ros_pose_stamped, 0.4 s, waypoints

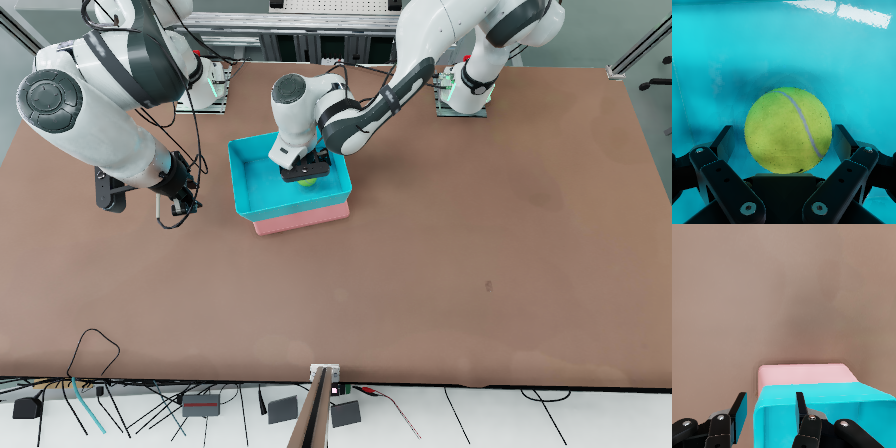R 566 -300 323, -11 -3 -99, -96 -24 12, 45. L 403 -66 135, -1 1 -100, 21 -98 -1, 88. Camera 839 30 935, -32 0 -95, -2 100 0
right_pose: {position: {x: 0.5661, y: -0.3000, z: 0.3228}, orientation: {x: 0.786, y: -0.616, z: -0.035, w: 0.047}}
right_gripper: {position: 0.0449}
left_pose: {position: {x: 0.4032, y: -0.0660, z: 0.1352}, orientation: {x: -0.994, y: -0.105, z: 0.003, w: 0.005}}
left_gripper: {position: 0.0884}

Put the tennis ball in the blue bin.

right_pose: {position: {x: 0.5663, y: -0.3000, z: 0.3228}, orientation: {x: 0.785, y: -0.616, z: -0.035, w: 0.047}}
right_gripper: {position: 0.0451}
left_pose: {position: {x: 0.4059, y: -0.0686, z: 0.1395}, orientation: {x: -0.994, y: -0.110, z: -0.001, w: 0.004}}
left_gripper: {position: 0.0881}
